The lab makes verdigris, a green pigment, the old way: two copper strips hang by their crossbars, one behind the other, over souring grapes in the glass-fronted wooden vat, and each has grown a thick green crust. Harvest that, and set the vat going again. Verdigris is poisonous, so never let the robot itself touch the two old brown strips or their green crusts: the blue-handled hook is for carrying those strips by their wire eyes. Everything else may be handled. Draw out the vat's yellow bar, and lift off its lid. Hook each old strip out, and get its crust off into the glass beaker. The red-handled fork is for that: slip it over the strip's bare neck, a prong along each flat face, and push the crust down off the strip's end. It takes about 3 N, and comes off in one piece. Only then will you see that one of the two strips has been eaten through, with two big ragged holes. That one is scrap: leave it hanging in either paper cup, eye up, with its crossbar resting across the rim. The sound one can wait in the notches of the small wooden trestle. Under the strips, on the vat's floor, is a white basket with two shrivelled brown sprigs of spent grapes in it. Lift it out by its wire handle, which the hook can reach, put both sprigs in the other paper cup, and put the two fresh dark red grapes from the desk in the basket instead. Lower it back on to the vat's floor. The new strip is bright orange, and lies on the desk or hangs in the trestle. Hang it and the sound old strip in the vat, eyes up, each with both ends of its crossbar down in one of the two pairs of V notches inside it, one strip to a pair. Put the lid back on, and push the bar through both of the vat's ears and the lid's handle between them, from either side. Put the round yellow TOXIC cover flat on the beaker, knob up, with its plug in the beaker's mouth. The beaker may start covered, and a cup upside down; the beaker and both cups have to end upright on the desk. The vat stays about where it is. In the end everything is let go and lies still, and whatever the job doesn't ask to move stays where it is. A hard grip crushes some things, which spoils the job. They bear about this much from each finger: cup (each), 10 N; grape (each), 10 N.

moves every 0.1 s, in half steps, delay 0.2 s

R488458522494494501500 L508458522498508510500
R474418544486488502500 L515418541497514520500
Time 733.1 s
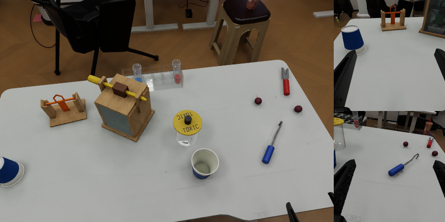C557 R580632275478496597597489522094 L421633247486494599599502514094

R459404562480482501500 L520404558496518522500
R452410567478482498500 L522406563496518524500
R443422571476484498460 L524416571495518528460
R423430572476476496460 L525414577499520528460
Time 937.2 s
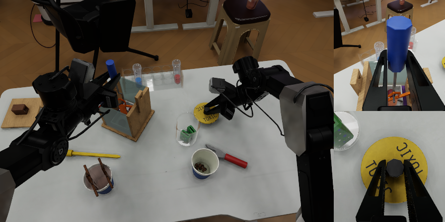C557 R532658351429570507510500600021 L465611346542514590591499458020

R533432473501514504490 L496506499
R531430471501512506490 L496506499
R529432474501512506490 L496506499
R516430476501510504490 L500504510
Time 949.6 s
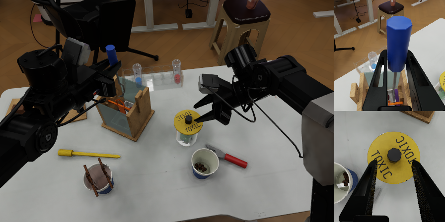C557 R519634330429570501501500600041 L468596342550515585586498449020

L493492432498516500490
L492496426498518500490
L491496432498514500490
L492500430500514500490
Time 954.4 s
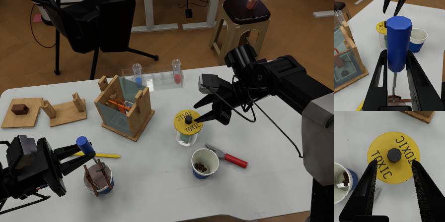C557 R519634330429570501501500600041 L460608292584514552553498415020

L494386509507494497490
L489392531507488497490
L485394550509482495490
L490406573509482495490
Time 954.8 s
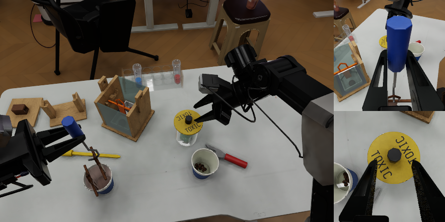C557 R519634330429570501501500600041 L459584296581510558558501419020

L499426591505484495490
L507454590503488496490
L513472579502492498490
L514480573500492498490
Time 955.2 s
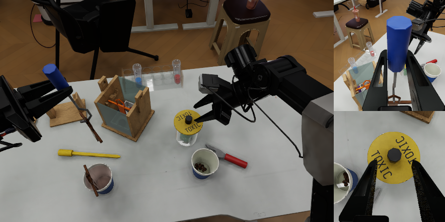C557 R519634330429570501501500600041 L458571310575506566566503425020

L510488548
L512494549500496498490
L514494561500494498490
L516494572500494498490
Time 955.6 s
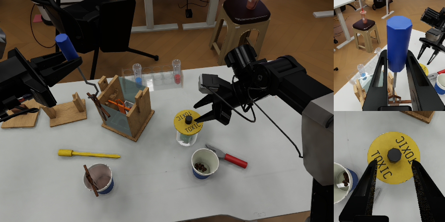C557 R519634330429570501501500600041 L460569323571505570570502429020

L512502551
L514512551498496498490
L516514562500494498490
L519512566
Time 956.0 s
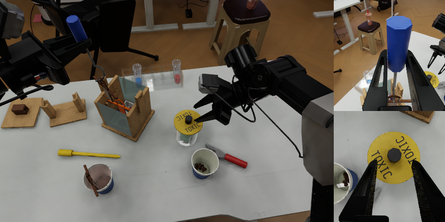C557 R519634330429570501501500600041 L461571334569506573573500431020

L514510547500498500490
L512522537
L513524531498496500490
L512516526
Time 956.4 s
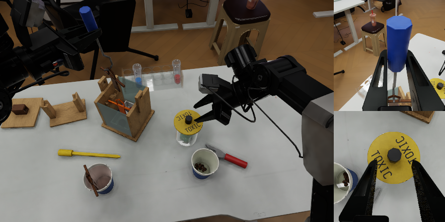C557 R519634330429570501501500600041 L464574344567506574574501433020

L510514522
L507512519
L506510515
L506506511500498498490
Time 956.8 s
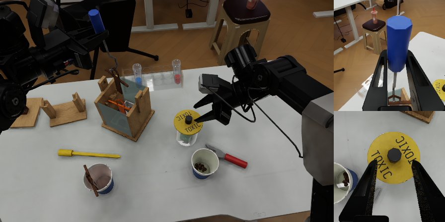C557 R519634330429570501501500600041 L465578348566506575575501434020

L506504511
L508508512
L508508514
L505504509
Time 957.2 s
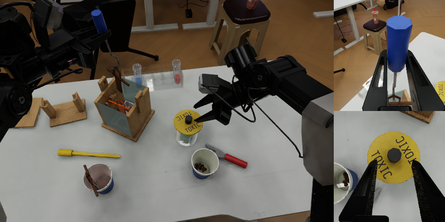C557 R519634330429570501501500600041 L466579350566505575575501434020

L503500505
hold
L502496500
L502494498
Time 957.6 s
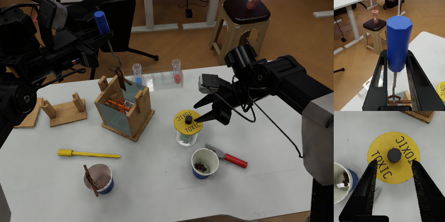C557 R519634330429570501501500600041 L466580352566506575575500434020

L502494498
L502496498
L502496498
hold
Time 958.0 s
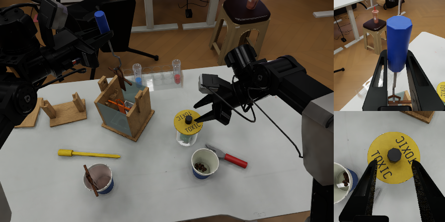C557 R519634330429570501501500600041 L466580352566505575575500434020

hold
hold
L504528503495498503490
L505558505493498505490
L507574505491500507490
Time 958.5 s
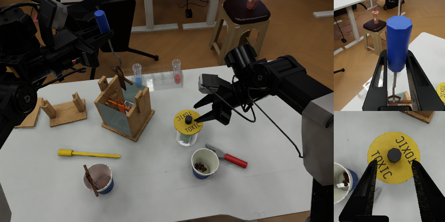C557 R519634330429570501501500600041 L466580352565505576576500435020

L507574507491500507490
L505552507493500505490
L503540505495498503490
L501534504498496502490
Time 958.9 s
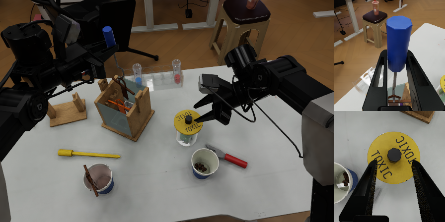C557 R519634330429570501501500600041 L468593353564512576576499435020

L504534503497496504490
L504530503497496504490
L502518500
L500514500500488500490
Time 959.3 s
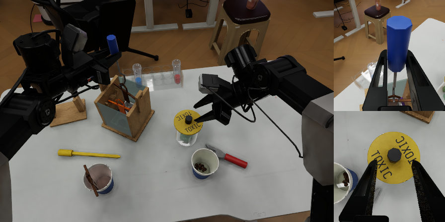C557 R519634330429570501501500600041 L468599354562514578578499438020

L498514502500476500490
L503512496500482500490
L505514495500482500490
L498518500498474500490
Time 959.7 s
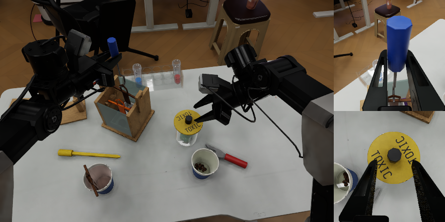C557 R519634330429570501501500600041 L467601354550513586586500450020

L505514497498482502490
L507508497
hold
hold
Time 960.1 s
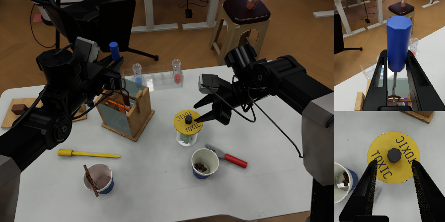C557 R519634330429570501501500600041 L468603354541515590591500459020

hold
hold
hold
hold
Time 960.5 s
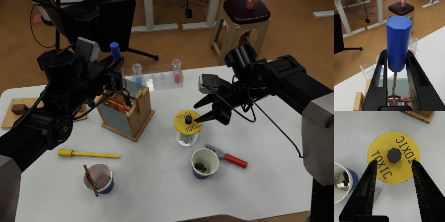C557 R519634330429570501501500600041 L468603354541514590591500459020

L498506500
L498512500
L500520500
L500526500
L500530502
L500532502
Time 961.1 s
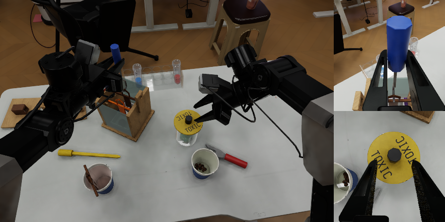C557 R519634330429570501501500600041 L468606354541514590591500459020

L500534502
L500534502
L500524502
L500514500
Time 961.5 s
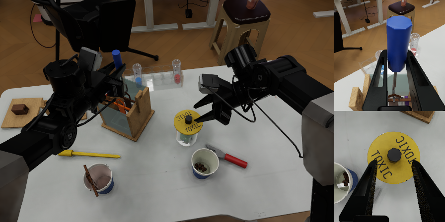C557 R519634330429570501501500600041 L468610354541514590591500459020

L500506500
hold
L506502513
L510502524
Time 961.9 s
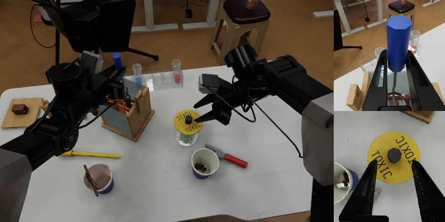C557 R519634330429570501501500600041 L468611354541514590591500459020

L513500531
L515504531
L511504518
L505502507
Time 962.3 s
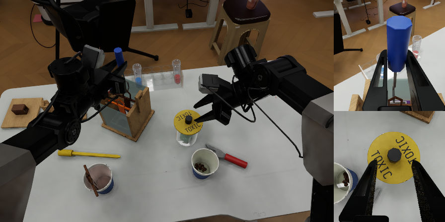C557 R519634330429570501501500600041 L469610359541513590591501459020

L502504502
hold
L502484500
L502464500
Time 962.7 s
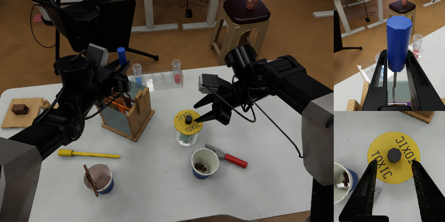C557 R519634330429570501501500600041 L470612360541514590591500459020

L502438500
L502420500
L500442500
L500474500
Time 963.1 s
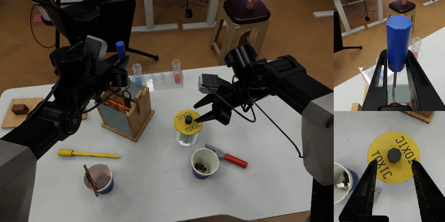C557 R519634330429570501501500600041 L470603360541516590591500459020

hold
L502506500
L500506500
L500508500
